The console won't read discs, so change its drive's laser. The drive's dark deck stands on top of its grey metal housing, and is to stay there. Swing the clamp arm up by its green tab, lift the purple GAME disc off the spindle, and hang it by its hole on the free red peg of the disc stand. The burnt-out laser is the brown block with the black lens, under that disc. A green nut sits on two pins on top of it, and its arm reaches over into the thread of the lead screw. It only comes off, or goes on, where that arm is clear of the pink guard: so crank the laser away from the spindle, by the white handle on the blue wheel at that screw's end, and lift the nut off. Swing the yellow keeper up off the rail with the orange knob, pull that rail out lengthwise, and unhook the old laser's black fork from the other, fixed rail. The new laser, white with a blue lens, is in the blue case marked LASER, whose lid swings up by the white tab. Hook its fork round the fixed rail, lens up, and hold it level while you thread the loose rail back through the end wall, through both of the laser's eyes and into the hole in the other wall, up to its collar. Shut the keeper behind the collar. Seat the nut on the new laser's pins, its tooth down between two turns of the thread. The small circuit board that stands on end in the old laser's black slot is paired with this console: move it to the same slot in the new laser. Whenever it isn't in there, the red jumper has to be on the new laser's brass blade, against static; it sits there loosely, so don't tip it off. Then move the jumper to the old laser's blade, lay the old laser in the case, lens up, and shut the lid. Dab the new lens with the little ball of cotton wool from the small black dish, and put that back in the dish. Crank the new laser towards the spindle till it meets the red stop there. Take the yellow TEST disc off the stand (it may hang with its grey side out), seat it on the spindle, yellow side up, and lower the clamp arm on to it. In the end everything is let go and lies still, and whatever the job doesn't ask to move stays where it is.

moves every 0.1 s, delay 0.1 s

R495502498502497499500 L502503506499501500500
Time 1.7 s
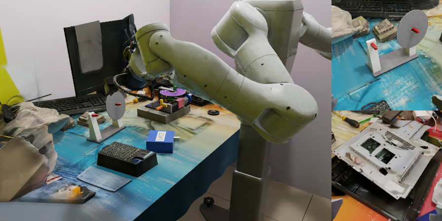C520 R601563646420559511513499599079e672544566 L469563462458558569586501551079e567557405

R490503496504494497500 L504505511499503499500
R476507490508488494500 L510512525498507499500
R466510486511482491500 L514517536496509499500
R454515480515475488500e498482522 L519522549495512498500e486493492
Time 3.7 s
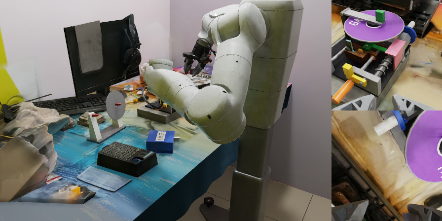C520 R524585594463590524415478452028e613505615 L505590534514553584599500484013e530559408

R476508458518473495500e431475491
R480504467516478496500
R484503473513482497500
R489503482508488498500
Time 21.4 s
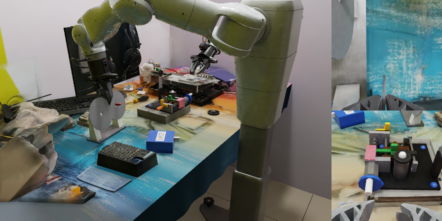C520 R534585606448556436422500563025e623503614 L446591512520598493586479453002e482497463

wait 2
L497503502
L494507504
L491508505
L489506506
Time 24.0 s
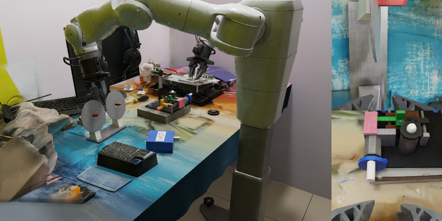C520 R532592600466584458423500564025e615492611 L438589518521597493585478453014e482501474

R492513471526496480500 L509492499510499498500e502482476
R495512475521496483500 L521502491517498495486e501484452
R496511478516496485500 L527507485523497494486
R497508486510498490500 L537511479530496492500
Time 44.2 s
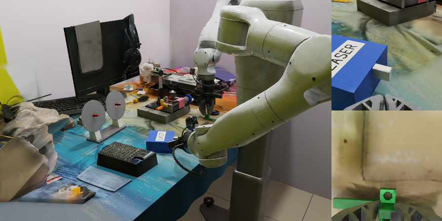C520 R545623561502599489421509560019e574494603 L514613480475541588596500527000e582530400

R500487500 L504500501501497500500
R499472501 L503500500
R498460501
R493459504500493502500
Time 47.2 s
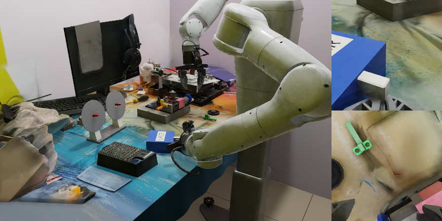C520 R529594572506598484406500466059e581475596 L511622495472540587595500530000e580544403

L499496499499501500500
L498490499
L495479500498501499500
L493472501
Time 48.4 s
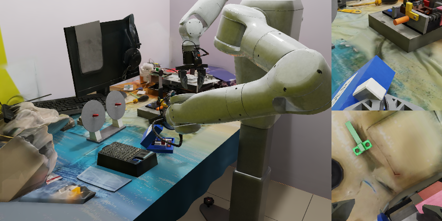C520 R529594572506598484406500466059e581475596 L496600496477547585596499526000e570538397

L468488504
L467493503498501501500
L467498502497501500500
L466500503498502500500
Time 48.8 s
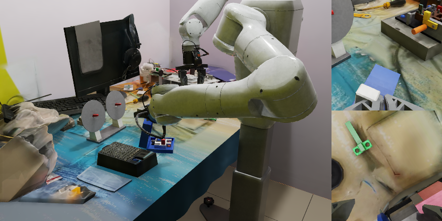C520 R529594572506598484406500466059e581475596 L486597497479549584597499525000e560540396

L467504503
L470507502498501500500
L478507501
L485505501
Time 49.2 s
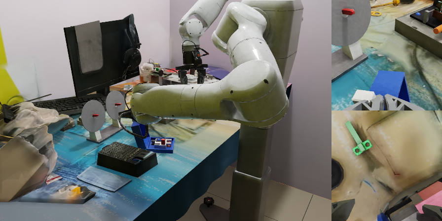C520 R529594572506598484406500466059e581475596 L474599498481552584597500522000e547543396

L493503500
L496500500
L498499500
hold
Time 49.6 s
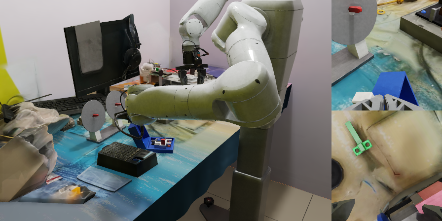C520 R529594572506599484406500466059e581475596 L472600498481552583597500522000e544543396

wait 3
L502496499502503501500
L505492497504505501500
L509488495505509502500
L512486494505514503500
L508491496498520505500
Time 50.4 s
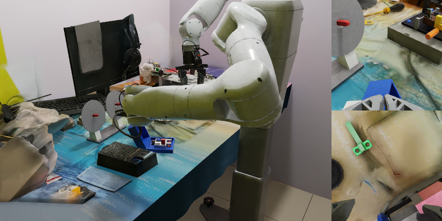C520 R529594572506599484406500466059e581475596 L475595498490546588599501511000e543542396

L504498499492523507500
L502499502489527510500
L503501503488529510500
L502500503488529510500
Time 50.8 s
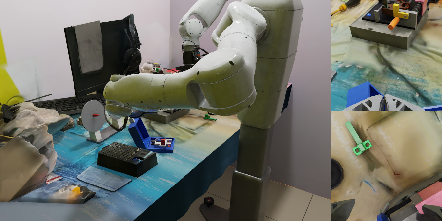C520 R529594572506599484406500466059e581475596 L479594498519558580595511470000e526533399

L503501502488529510500
L503502502488529510500
L504502502487530510500
L504502502487530511500
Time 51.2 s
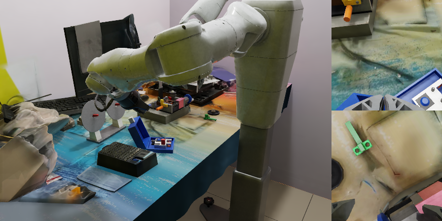C520 R529594572506599484406500466059e581475596 L480594499537572559575514436000e509522406

L504501502487530511500
L505503501487529510500
L505504501488529511500
L511511498489527515500
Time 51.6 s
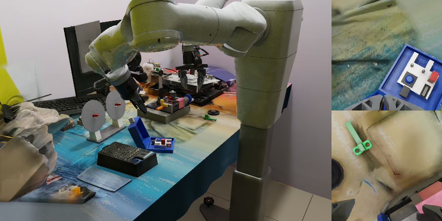C520 R529594572506599484406500466059e581475596 L482595500543588523535508406000e494508421

L517518495490526518500
L526525492494522521500
L529530490497519522500
L531527490498515517500
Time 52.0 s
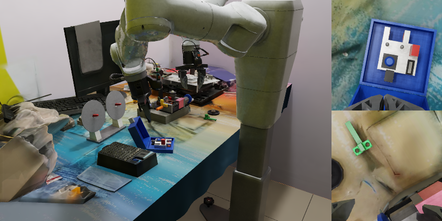C520 R529594572506599484406500466059e581475596 L488605497516599503502502400000e491505426

L527522491498511514500
L519516493499507509540
L515511495499505505540
L507505497499502502540
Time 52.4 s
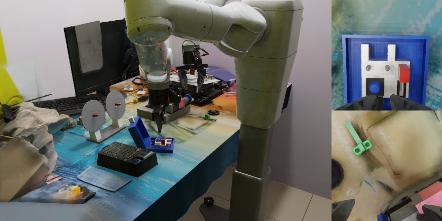C520 R529594572506599484406500466059e581475596 L494612494500600500492500400029e491506426

L505502498500501500535
L502501499500501500521
L502500500500500500509
hold
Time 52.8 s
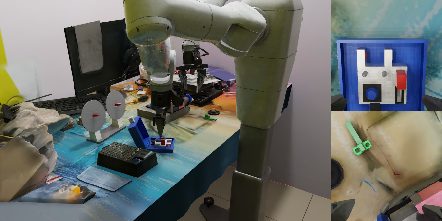C520 R529594572506599484406500466059e581475596 L495612494500600500491500400063e491506426

hold
hold
L501506500
L501512501
L500521500
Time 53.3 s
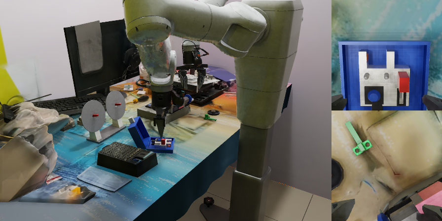C520 R529594572506599484406500466059e581475596 L496614494500600500491500400063e490506427

L500528499500499500500
L500523498
L501516497
L500508499
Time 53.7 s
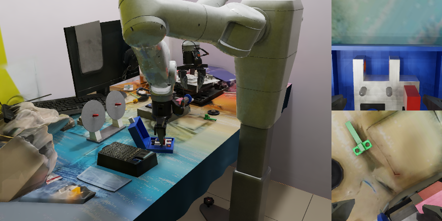C520 R529594572506599484406500466059e581475596 L496623495500600501492501400063e487508432

L499503499
hold
hold
L499500500500500500460
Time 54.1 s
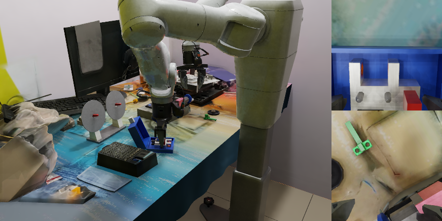C520 R529594572506599484406500466059e581475596 L496623495500600500492500400063e487508433

L499500500500500500460
L499500500500500500460
L499501500500500500460
L499501500500500500460
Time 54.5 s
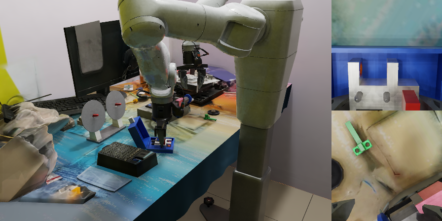C520 R529594572506599484406500466059e581475596 L496623494500600500492500400052e487508433

L499494500
L500488500
L501480502
L503476504500501500490
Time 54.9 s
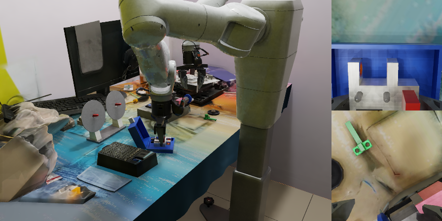C520 R529594572506599484406500466059e581475596 L496620494500600500492500400052e487507432

L508483514500505500490
L512492522501508500490
L521501533501512500490
L529505541500515499490
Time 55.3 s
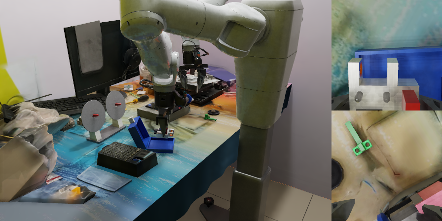C520 R529594572506599484406500466059e581475596 L499615501500600500484500401052e486504438

L533507547500518499490
L532507549500518500490
L528507543500515500490
L524507538500513500490
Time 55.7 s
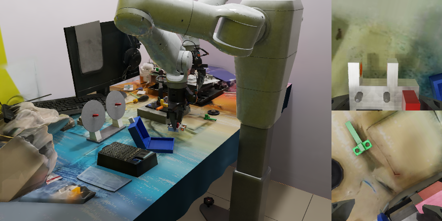C520 R529594572506599484406500466059e581475596 L512617519500600500461500408052e481504462

L516510525500509499490
L510514515500505499490
L503515506
L501513502
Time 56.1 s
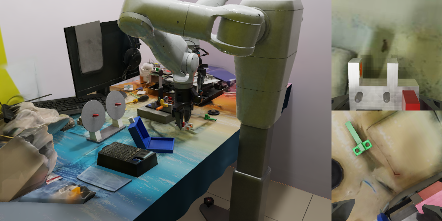C520 R529594572506599484406500466059e581475596 L517621528501600500451500413052e481507476

L499507499
L500503499
hold
hold
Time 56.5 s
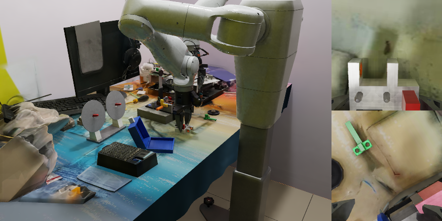C520 R529594572506599484406500466059e581475596 L517624528501600500451500413052e481509477

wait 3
L500502500
L500502500500500500514
L500501500500500500513
L500500499500500500511
L500500499
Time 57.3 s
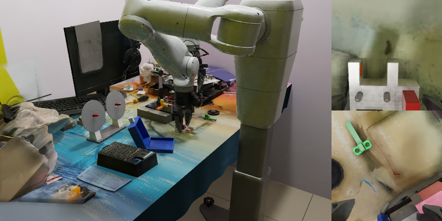C520 R529594572506599484406500466059e581475596 L517624529501600500451500413063e481509478

hold
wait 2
L500494500
L500489500
L500476501
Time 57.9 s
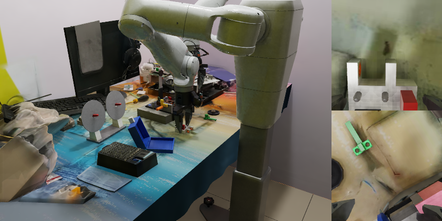C520 R529594572506599484406500466059e581475596 L517623528501600500451500413063e481508477

L500465501
L498461504501499500500
L496463504501497499500
L493474507502492495500
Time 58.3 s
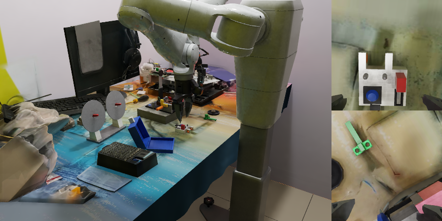C520 R529594572506599484406500466059e581475596 L517611528502600499453500412063e481502472

L490483510503488492500
L485490513503481489500
L481491517504477486500
L478493518504474484460
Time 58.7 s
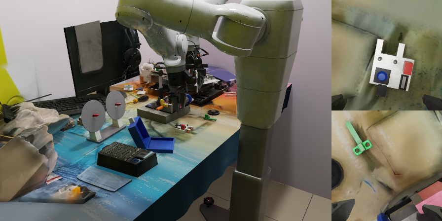C520 R529594572506599484406500466059e581475596 L514604532515599504472508404063e481501463

L477493518504473484460
L477494519504472484460
L477494519504472483468
L476494518504472483481
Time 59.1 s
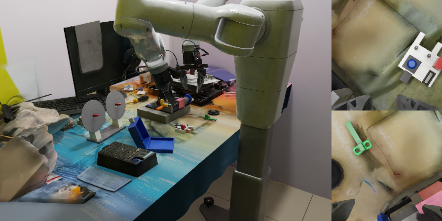C520 R529594572506599484406500466059e581475596 L504601540536591522519516403004e481508454

L476493517504473483500
L476493517504473483500
L476494518504472483500
L478495516503474485500
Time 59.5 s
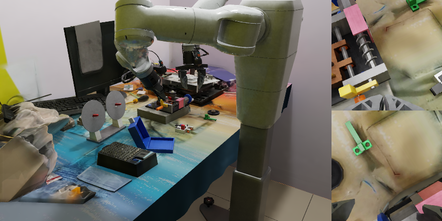C520 R529594572506599484406500466059e581475596 L497598546544580541554513417000e481513449

L480495514503476486500
L484495512503481488500
L486497509502485490500
L490498507501490493500
